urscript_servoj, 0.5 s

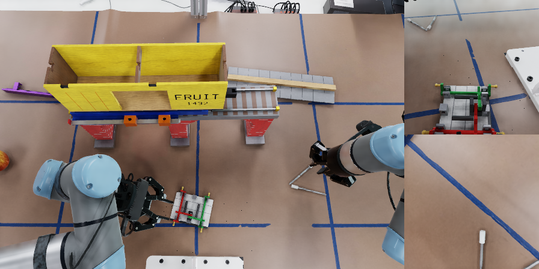R joints 32 -91 118 -73 106 118, 353 -348 88, 11 5 -99, -76 -64 -12, 25. L joints -19 -123 -103 47 -243 -172, 242 75 63, -16 -69 -71, -98 22 1, 41. Camera 188 -17 806, 35 -1 -94, -1 -100 1
servoj([0.5507, -1.5895, 2.0649, -1.2655, 1.8469, 2.0555]) # right
rq_move(181) # right
servoj([-0.3401, -2.1511, -1.8040, 0.8142, -4.2416, -2.9949]) # left
rq_move(136) # left

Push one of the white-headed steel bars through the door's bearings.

servoj([0.5701, -1.5888, 2.0613, -1.2778, 1.8730, 2.0909]) # right
rq_move(182) # right
servoj([-0.3406, -2.1494, -1.8075, 0.8159, -4.2415, -2.9825]) # left
